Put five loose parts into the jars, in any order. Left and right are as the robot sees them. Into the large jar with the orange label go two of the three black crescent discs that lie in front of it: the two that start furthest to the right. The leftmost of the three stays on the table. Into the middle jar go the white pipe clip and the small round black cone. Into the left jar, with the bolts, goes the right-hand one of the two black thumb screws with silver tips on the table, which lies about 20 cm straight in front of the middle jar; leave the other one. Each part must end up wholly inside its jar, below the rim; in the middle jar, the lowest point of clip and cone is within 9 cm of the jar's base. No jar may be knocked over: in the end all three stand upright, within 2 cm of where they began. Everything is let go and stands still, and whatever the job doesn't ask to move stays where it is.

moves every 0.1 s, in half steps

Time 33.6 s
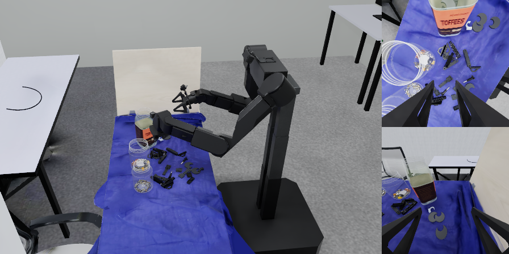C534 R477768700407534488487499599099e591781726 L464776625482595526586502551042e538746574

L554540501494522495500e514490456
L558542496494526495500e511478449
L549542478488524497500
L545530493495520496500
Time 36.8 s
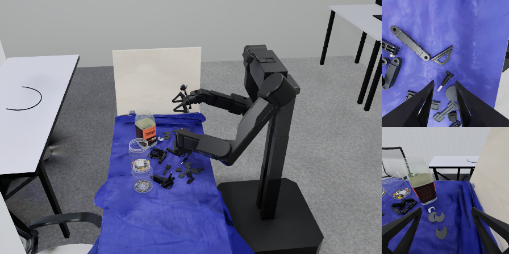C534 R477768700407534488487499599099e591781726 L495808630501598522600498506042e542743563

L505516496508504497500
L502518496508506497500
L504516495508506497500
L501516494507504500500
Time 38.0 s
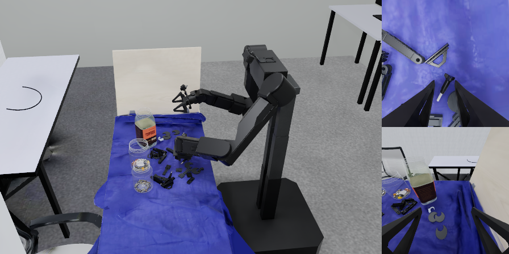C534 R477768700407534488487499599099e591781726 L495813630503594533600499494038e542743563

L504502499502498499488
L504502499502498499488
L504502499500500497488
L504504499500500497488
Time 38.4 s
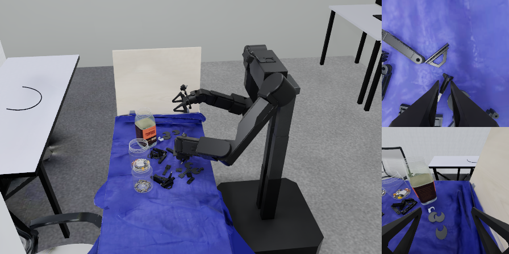C534 R477768700407534488487499599099e591781726 L495813629503594533600499494020e542743563

L504502499502500499488
L504502499500500500490
L504504499499500498493
L506502501500500500494
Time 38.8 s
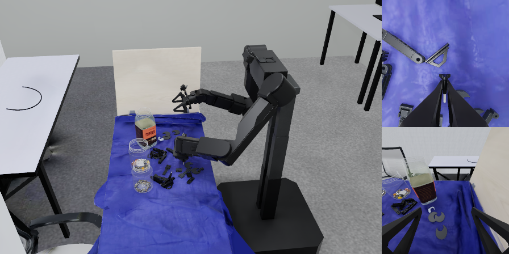C534 R477768700407534488487499599099e591781726 L495813629503594533600499494010e542743563

L503502500500500500495
L504502499500500500495
L503492500500500500504
L503482500
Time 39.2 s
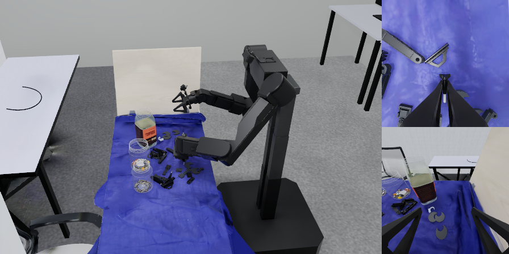C534 R477768700407534488487499599099e591781726 L496813630504594533600497495009e542743563

L500462500
L494442495
L484432489502500506500
L480430490500500507500
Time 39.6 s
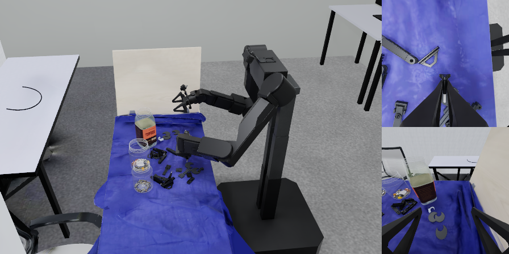C534 R477768700407534488487499599099e591781726 L500808629508594533600493494009e543742561

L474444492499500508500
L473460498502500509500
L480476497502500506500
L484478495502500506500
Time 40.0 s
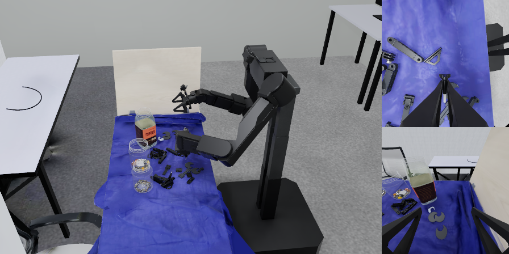C534 R477768700407534488487499599099e591781726 L498804629507594533600495494009e542740560

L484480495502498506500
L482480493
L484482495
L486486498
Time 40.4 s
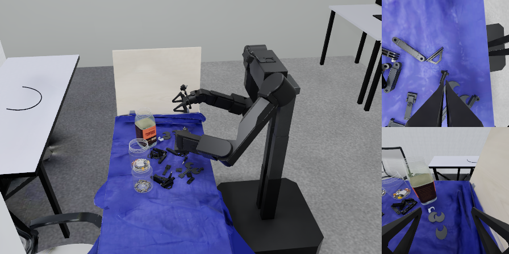C534 R477768700407534488487499599099e591781726 L497803629505594533600496494002e542740559

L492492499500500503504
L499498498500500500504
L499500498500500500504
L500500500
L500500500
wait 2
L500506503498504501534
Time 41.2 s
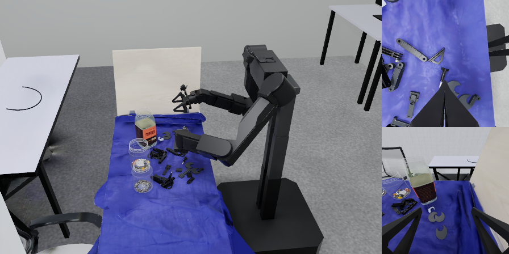C534 R477768700407534488487499599099e591781726 L496802629505594534600497494005e542739559

L498512504498506501534
L498516507498508501524
L496518505497508500505
L497520510497506500500
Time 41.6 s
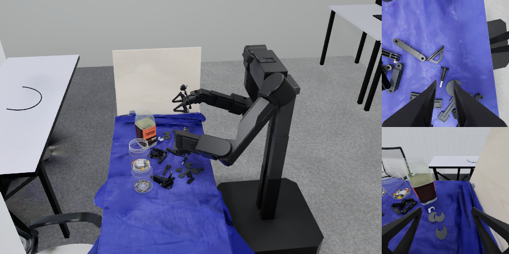C534 R477768700407534488487499599099e591781726 L496804628505594533599499489033e541739560

L498520514497508502500
L501520514497508500500
L501520512499506498500
L500522510497506500500
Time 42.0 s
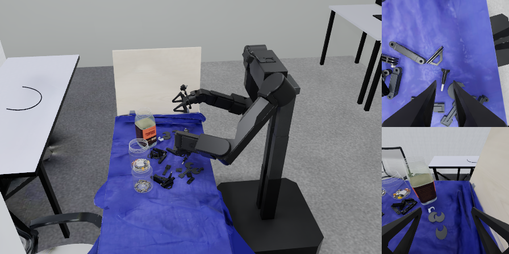C534 R477768700407534488487499599099e591781726 L496806629505595532599501484033e540740561

L502522509
L501524512
L503524513
L506522511
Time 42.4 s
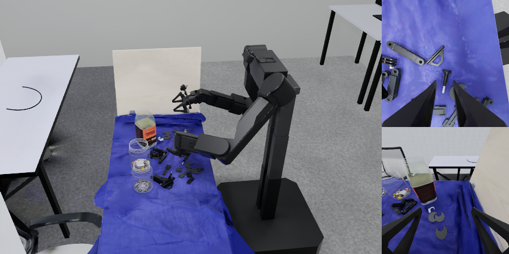C534 R477768700407534488487499599099e591781726 L495808629504595531599501483033e540740563

L507518510
L506514508
L506514508
L505514509
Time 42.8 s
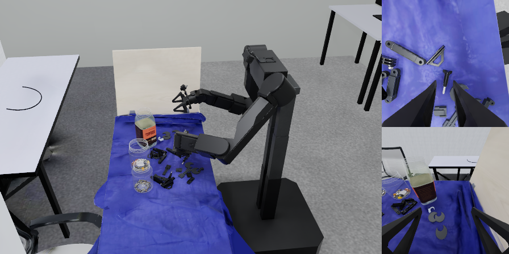C534 R477768700407534488487499599099e591781726 L495809630504595531599501483033e540740563

L503508508
L504506505
L503504500
L503504500
L503504500
L503502500
L503502500
hold
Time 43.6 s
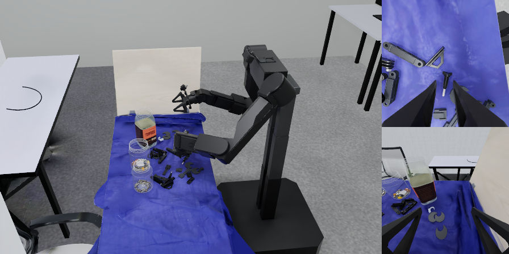C534 R477768700407534488487499599099e591781726 L495809630505595531598501483033e539741564

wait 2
L501506502
L503512500
L503516498
L502516496
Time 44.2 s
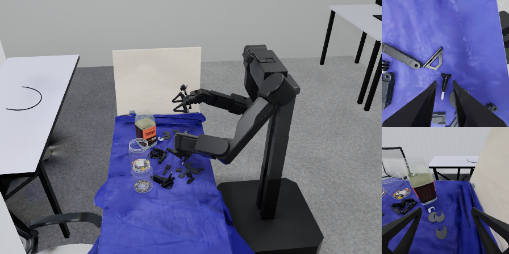C534 R477768700407534488487499599099e591781726 L496812630505595531598500482033e540741564

L499514496
L499514498
L499510498
L500506500
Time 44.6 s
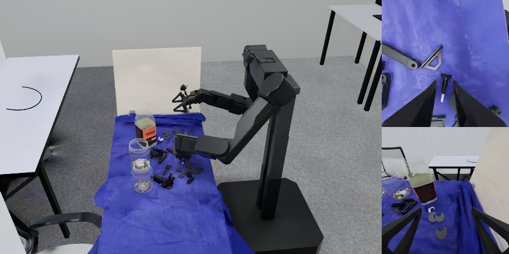C534 R477768700407534488487499599099e591781726 L496813630505595531598501482033e540742565

hold
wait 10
L500504500500500500491
L500504500500500500491
L500504497497500500482
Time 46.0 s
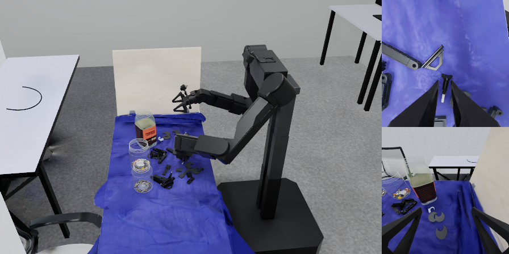C534 R477768700407534488487499599099e591781726 L495813630505595531598501482021e540742565

L500504497497500500484
L502502499500500500487
L503504498500502500492
L502504496500500500495
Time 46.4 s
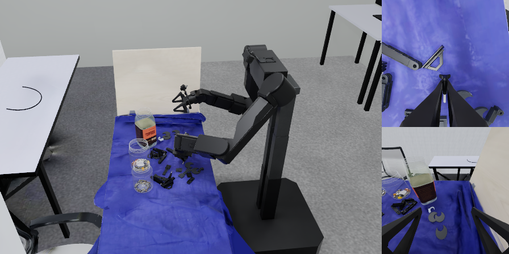C534 R477768700407534488487499599099e591781726 L495813631505595531598501482009e539742565

L502504496499500498495
L505504496499500498495
L503502498
L503504498
L502504496
L503504498
L503502498
L503502498
L503504498
L503504498
L502504496
L502504496
L503502498
L503502498
L502498496
L502490496
L502476496
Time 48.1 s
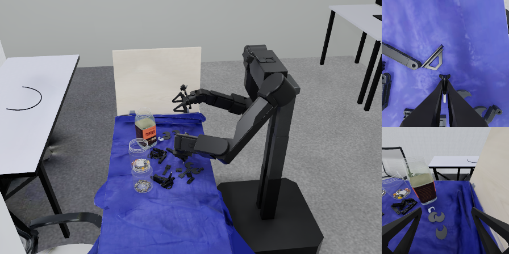C534 R477768700407534488487499599099e591781726 L496813630505595530598500482009e539742565

L499460498
L493440498
L488426494504500505491
L484442495503502508491
